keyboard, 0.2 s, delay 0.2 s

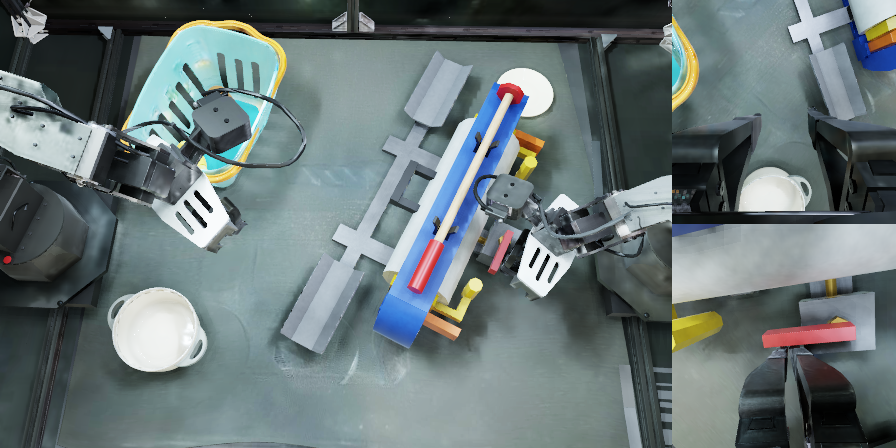R 239 796 241, -33 94 3, 55 17 82, 0. L -141 649 263, 37 92 12, 64 -17 -75, 35. Camera 855, -1 93 36, 100 1 0

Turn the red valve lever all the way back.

R> d10 r3 s3
